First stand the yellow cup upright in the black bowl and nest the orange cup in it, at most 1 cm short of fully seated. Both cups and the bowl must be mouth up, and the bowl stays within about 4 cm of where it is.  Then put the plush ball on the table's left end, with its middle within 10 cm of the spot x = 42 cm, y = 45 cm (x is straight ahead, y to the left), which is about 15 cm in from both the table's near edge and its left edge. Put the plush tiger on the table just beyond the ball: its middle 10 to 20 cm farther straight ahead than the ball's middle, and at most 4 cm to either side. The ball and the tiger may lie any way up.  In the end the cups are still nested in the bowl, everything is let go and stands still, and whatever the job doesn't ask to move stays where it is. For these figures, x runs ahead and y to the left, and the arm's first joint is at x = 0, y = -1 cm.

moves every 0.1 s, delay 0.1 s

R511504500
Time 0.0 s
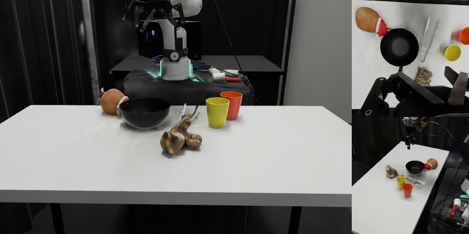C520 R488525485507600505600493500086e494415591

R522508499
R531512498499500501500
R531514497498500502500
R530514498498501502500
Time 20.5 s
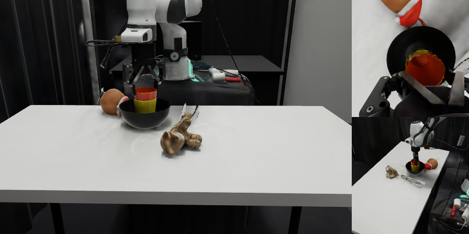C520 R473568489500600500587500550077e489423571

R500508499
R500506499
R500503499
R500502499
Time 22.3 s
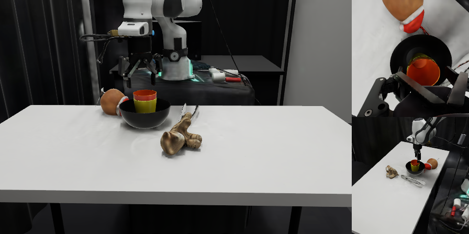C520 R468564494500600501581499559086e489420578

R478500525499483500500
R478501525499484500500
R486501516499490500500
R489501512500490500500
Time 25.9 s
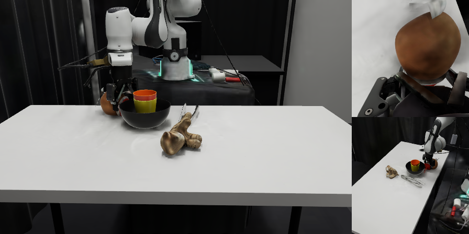C520 R450588512500600500553500585074e479428565

R501501499500500500460
R501501500500500500460
R501501500500500500460
R501501500500500500460
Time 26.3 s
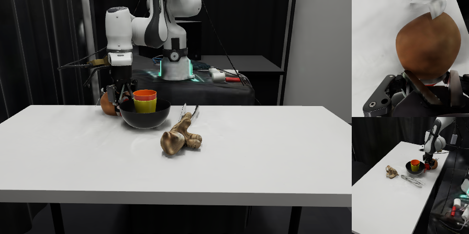C520 R450588512500600500553500585063e479428565

R500501500500500500460
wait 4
R506481510
R513460520
R512464517
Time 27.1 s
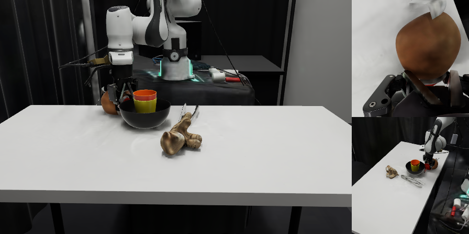C520 R453582515500600500553500585063e480426568

R505485507
R497507498
R497505498
R500496499
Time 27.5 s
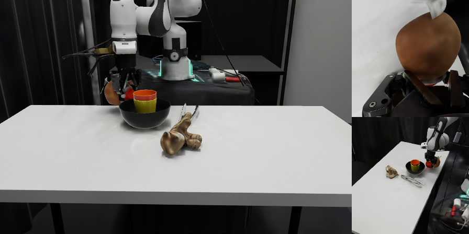C520 R454579517500600500553500585063e483421575

R501497501
hold
hold
hold
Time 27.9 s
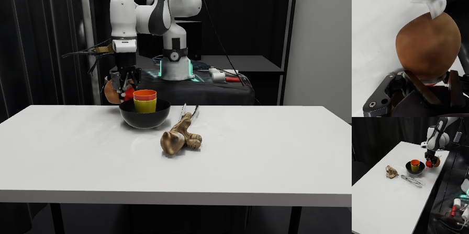C520 R454578517500600500553500585063e483421576

hold
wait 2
R501482500
R501464500
R515462500
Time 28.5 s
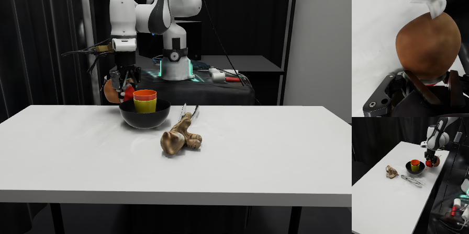C520 R454572516500600500553500585063e484420580

R528476500
R522496499
R520498498500501500490
R523496498500502500490
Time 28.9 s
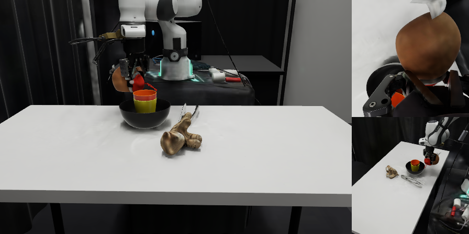C520 R462566515500600500553500585063e489416589

R538497496500502500490
R538498496500502500490
R532500497500502501490
R533500496
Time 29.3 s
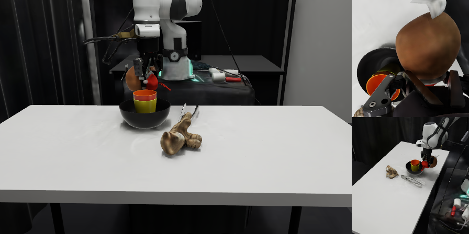C520 R478566513501600500556500583063e491416590

R535500496500502500490
R534501496
R533501496
R535502496500502501490
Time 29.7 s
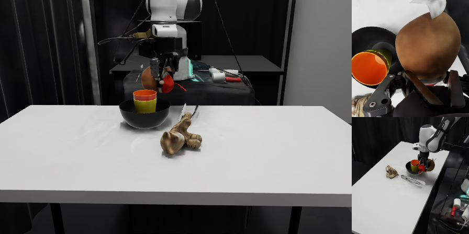C520 R493566512501600500557500582063e494416589

R535502495
R533502495500502501490
R533501494
R533501495
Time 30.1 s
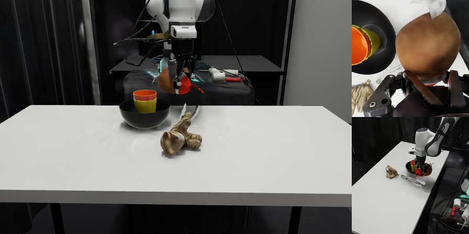C520 R507567510500600499559500581063e497416586

R534501496501502500490
R533502496
R533502494
R534502495500502500490
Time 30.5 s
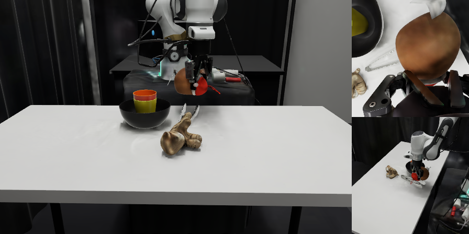C520 R522568508501600500560499580063e500417583

R533501495
R533501496
R534501495500502501490
R534502495
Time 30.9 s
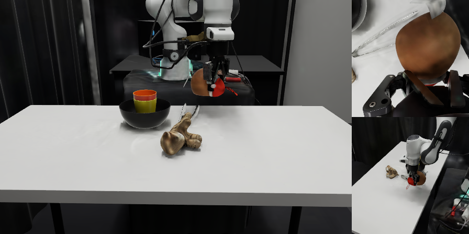C520 R535568506501600500562499579063e503419579

R533501495
R532501494501502501490
R533501494
R534502494
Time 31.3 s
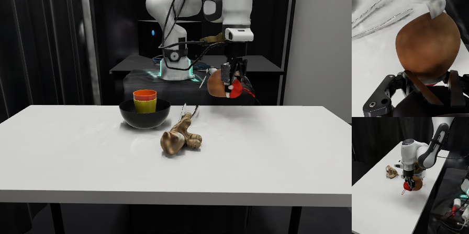C520 R552569504501600500564499577063e508422574

R533502495500502501490
R532501495
R533500494
R534501494500502500490
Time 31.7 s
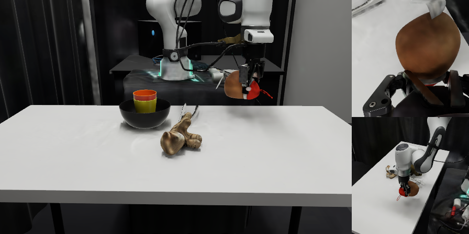C520 R567569503500600500565499576063e513425569

R533501494
R532502494
R533501494499502501490
R534501494
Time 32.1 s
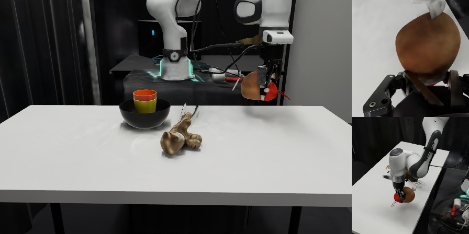C520 R581570500501600500567499575063e519429565

R533501494
R532501493500502501490
R532503493500503501490
R533504494
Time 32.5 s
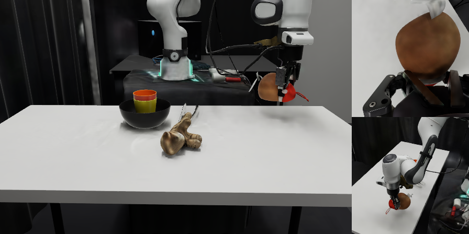C520 R596571499501600500568499573063e526435561

R532507493500502501490
R531510492
R522517494
R514520496
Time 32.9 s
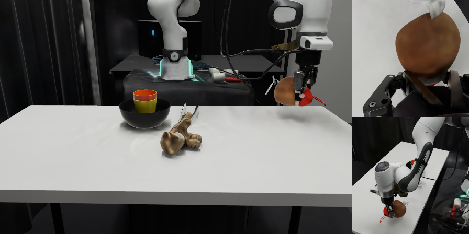C520 R609576497500600501569499572063e532442557

R506517496
R503513496
R501511498
R500510499
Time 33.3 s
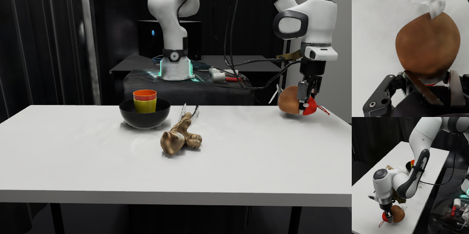C520 R611583497500600501569499572063e536447554

R500508498
R499504498
R500504498
R500505498
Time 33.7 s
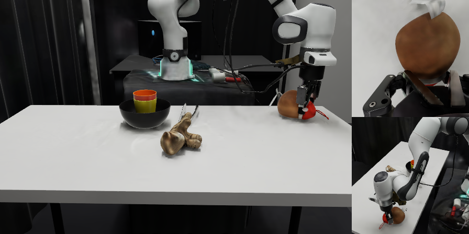C520 R611586497500600501569500572063e537449553

R500506498
R499504498
R500502498
R499502498
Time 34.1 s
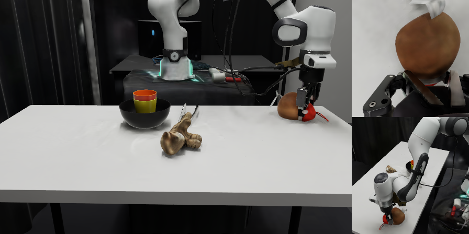C520 R611588497500600501569500572063e537450553

R499502498499500500523
R499502498499500500523
R499502499499500500523
R500500499500501500516
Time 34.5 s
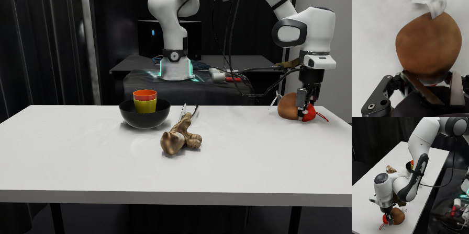C520 R611589497500600500569500572078e537451553

R500498499500501500508
R499498499
hold
hold
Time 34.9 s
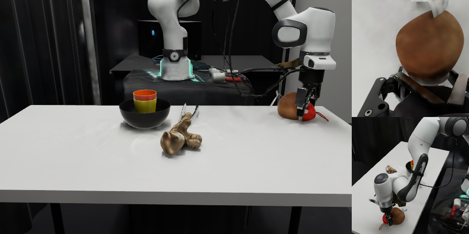C520 R611589496500600500570500572086e537450553

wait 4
R499478499
R497455498
R487443495
R479451493
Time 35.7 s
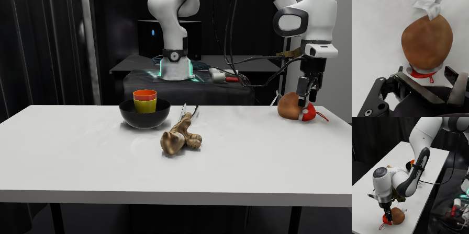C520 R609573495500600499570501571086e533444556

R475472489501501500500
R476482488501503500500
R476490488500510499500
R474492486500516499500
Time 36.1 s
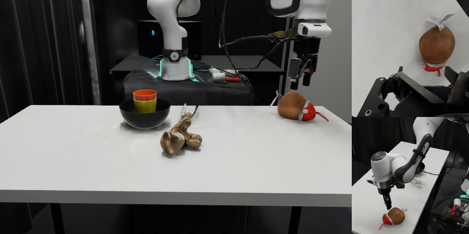C520 R598563489500600500575500566086e526436559

R471497485500514500500
R472500485500511500500
R471502485500510500500
R470501484500509499500
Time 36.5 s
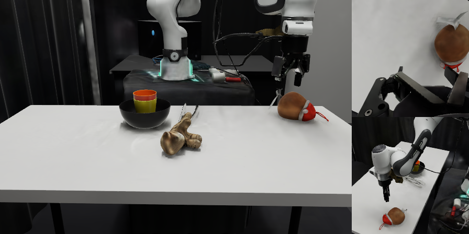C520 R585563482499600500587501550086e522434560

R471500483500509499500
R471500484500509499500
R472501484500508500500
R472501484500508500500
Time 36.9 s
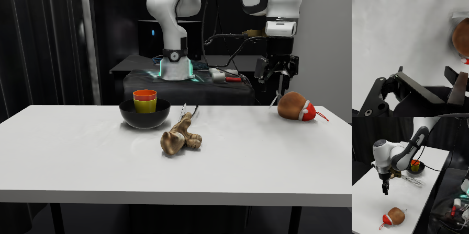C520 R572563475499600500592500538086e518433558

R471501483500509500500
R471501483500509499500
R471501483500509499500
R472501483500509499500
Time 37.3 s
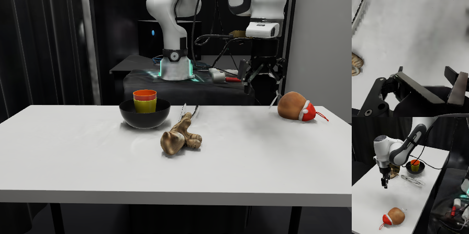C520 R559563468500600500597500525086e514434557

R472501483500509500500
R472502482500509500500
R472502482500509500500
R471502482500509500500
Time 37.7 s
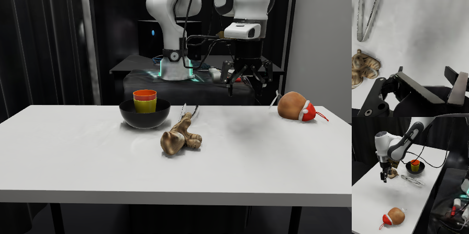C520 R546563461499600500599501511086e511434555

R471502483500509500500
R472501482500509499500
R472501482500509499500
R471501482500509500500
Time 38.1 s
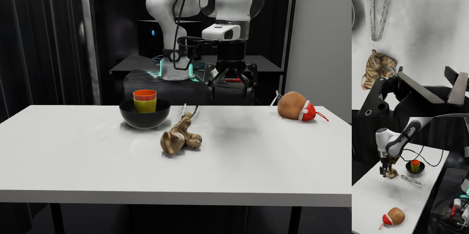C520 R533563454500600500600500497086e508436552

R471502483500509500500
R472502482500509500500
R471502482501509499500
R471502482501509499500
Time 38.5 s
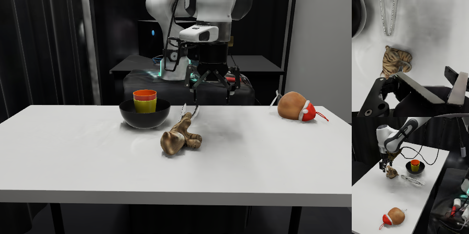C520 R520564447500600500599500483086e505439549

R472502482500511500500
R473502482500514500500
R486501489500509500500
R487501490500506500500
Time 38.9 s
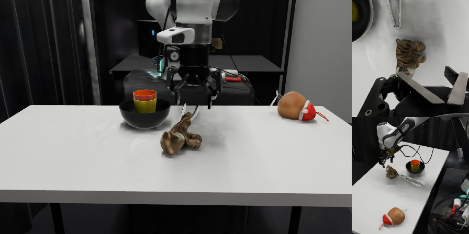C520 R509565441500600500594500467086e502443545

R486501490500506500500
R484501489500506500500
R488502491
R492501493
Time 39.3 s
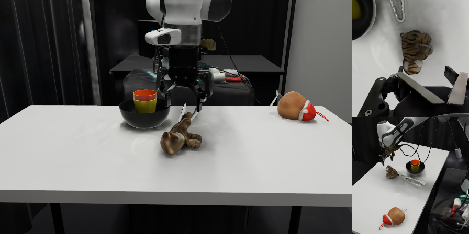C520 R503565438499600500592501460086e500445543

R492501493
R492501494
R495501495
R496501495
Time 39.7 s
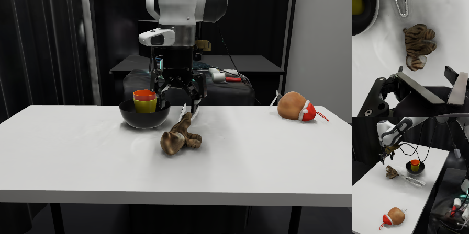C520 R500565436499600500592501460086e499446542

R495501495
R494502495
R496502496
R499501497
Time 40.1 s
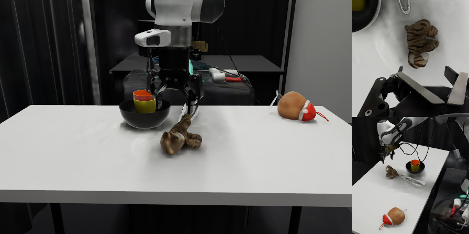C520 R497565434499600500592501460086e499447542

hold
hold
hold
hold
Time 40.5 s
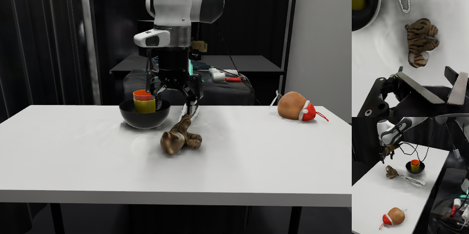C520 R497565434500600500592501460086e499448541

hold
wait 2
R500507500
R500515500
R500524499
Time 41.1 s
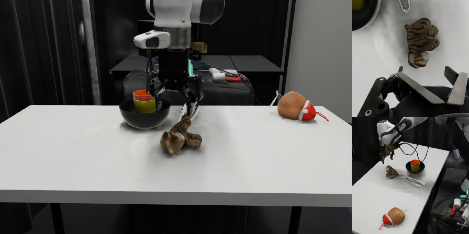C520 R497568434500600501592501460086e499449540

R500526499499501499500
R500529499
R499532499
R500530499
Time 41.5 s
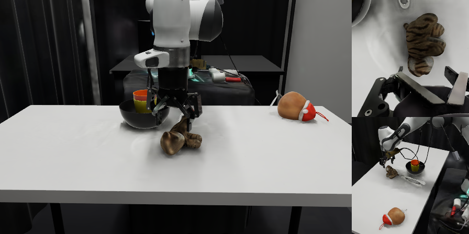C520 R497581435500600501591500459086e499455537

R501525498
R501515498
R501511499
R501506499500500500460
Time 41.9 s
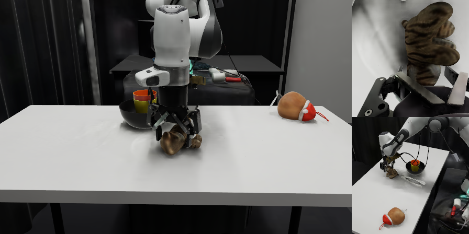C520 R497588434500600500591500459086e499460534

R501502499500500500460
R501499499500500500460
R500499500500500500460
R500500500500500500460
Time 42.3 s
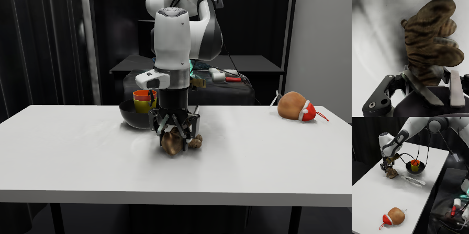C520 R497589434500600500591500459057e499461534

R500500500500500500460
R500500500500500500460
R500500500500500500460
R500500500500500500460
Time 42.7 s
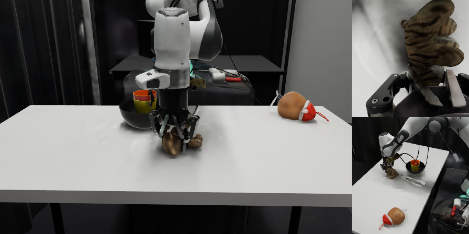C520 R497589434500600500591500459052e499460534

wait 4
R500480500
R500460500
R500466502
R500490503
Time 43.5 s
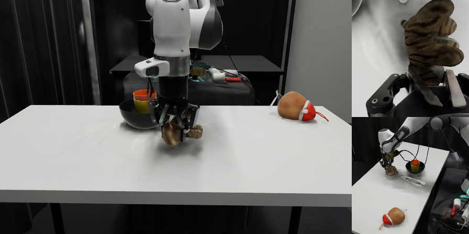C520 R497577434500600500591500459052e499456536

R500510501
R500505498
R500496499
R500497501
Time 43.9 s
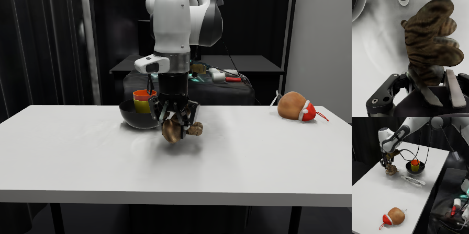C520 R497579434500600500591500459052e499455537

hold
hold
hold
hold
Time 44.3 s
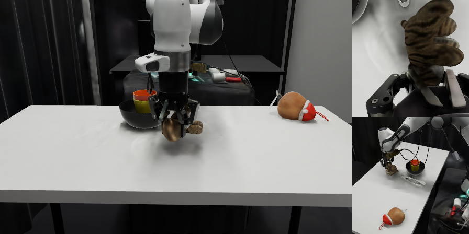C520 R497579434500600501591500459052e499454537

hold
R511495502
R521490504
R532489507
R533493509
R532498509
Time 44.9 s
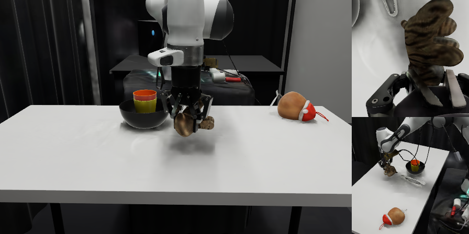C520 R509576436500600501591500459052e503452539

R532499508
R533499508
R533499508
R533499507
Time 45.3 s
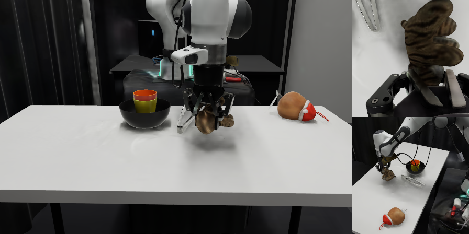C520 R523576440500600501591500459052e509450541

R533499507
R533499507
R532499508
R532499508
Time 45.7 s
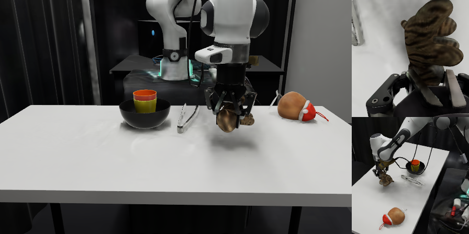C520 R538576443500600500591500459052e514450542

R533499508
R533500507
R533500507
R532500506
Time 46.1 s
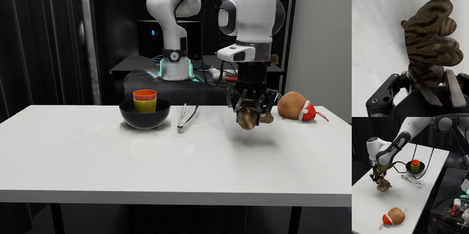C520 R552576446500600500591500459052e520450544

R533500506
R533500506
R533501507
R533500506
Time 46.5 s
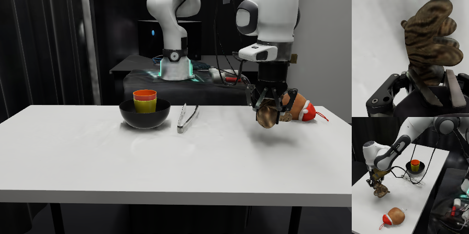C520 R567576449500600500591500459052e525452544

R533500506
R533500506
R533502506
R533504506
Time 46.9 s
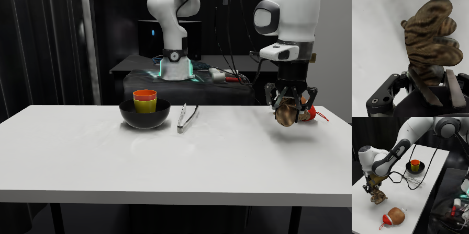C520 R581576452500600500591500459051e531455545

R532506506
R528511505
R522513503
R516512502
